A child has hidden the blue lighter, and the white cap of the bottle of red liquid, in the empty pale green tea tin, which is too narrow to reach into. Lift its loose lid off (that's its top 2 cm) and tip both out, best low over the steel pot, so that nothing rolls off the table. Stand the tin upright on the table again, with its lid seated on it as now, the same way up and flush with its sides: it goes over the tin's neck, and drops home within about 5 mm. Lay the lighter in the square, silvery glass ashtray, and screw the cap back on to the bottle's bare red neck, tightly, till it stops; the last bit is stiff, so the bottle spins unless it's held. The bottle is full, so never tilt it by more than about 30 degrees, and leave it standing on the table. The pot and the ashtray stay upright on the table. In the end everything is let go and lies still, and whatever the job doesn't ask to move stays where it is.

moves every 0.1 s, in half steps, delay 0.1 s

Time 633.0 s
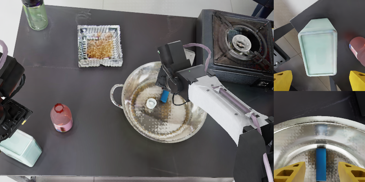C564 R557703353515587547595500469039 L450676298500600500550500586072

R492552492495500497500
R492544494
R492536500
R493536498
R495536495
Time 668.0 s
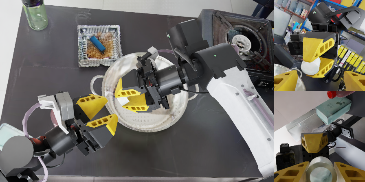C564 R512651313413544477550580466029 L507647308581474552535450421058

R507466480506500509500 L499510496
R507464480506500509500 L499508496
R507464480506500509500 L499506498
R507464480507500511500
R507464480509498510500
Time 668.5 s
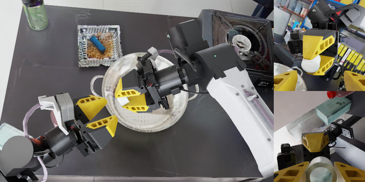C564 R512651313413544477550580466029 L507648307582475552535451420058

R500500500500500500500 L500500500
hold
hold
R503488495
R504480491505500505500
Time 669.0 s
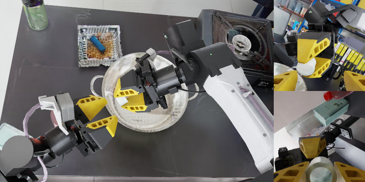C564 R511653314414545476551578464029 L507648307582476551535451420058

R504480493505500505500
R502486493503500503500
R501494498501500502500
R500500500500500500500
hold
R499496498
R501490498
R501490496
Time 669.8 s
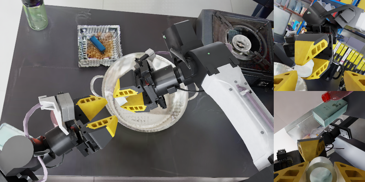C564 R511654314415546476552577463029 L507648307582476552535451420058

R501488498
R503488497
R501488496
R501488498
R503488497
R503488497
R501488498
R501488498
R501488498
R503488497
R503488497
R501488498
R501488498
R501488498
R501488498
R501488498
R501488498
R501490498
R501490498
R501490498
R501490498
R501490498
R501490498
R501490498
R501490498
R501492498
R502496499
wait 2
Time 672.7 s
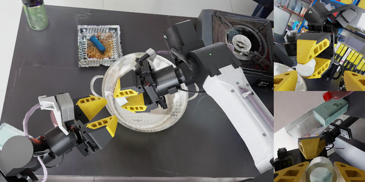C564 R511653314414546476552578464029 L507648307582476552535451420058

L501504504
L502508508
L507518517501498498500
L511532524
L516540529496498501500
L515534527
L513520519
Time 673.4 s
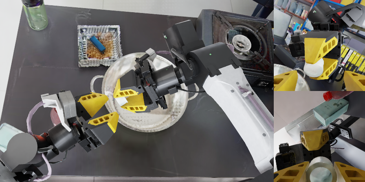C564 R511653314414546476551578464029 L508653311581474553536452420058

L515504517499500496500
L519492516
L521490515
L520488513
L520488513
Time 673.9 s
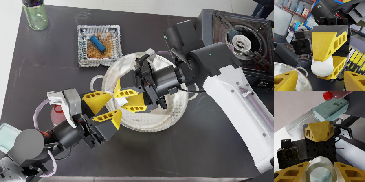C564 R511653314414545476551578464029 L510654313581474553537452420058

L520488513
L518492512
L515494510
L515498509
L512500507
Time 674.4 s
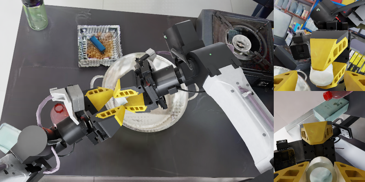C564 R511653314414545476551578464029 L511652315581473552536452420058

L512500505
L512498505
L512498505
L512498505
L512498505
L512498505
L509500504
L507500502
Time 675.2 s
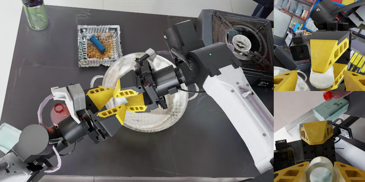C564 R511653314414545476551578464029 L512652315581473552536452420058

L507500502
L505500503
L505500503
L505500503
L505500503
L505500503
hold
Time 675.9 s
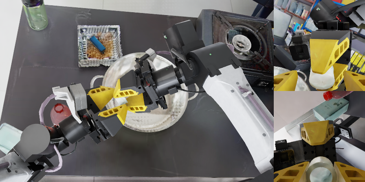C564 R511653314414545476551578464029 L513652315581473552536452420058

hold
hold
hold
R498500501500500500490 L500500500500500500460
L500498500500500500460
L500500500500500500463
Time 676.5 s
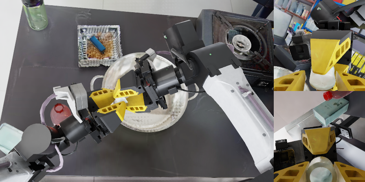C564 R511653314414546476552578464028 L513652315581473552535451420029

L497500503500500500472
L499500502500500500472
L499500502500500500472
R500500500500500500521
R500500500500500500521
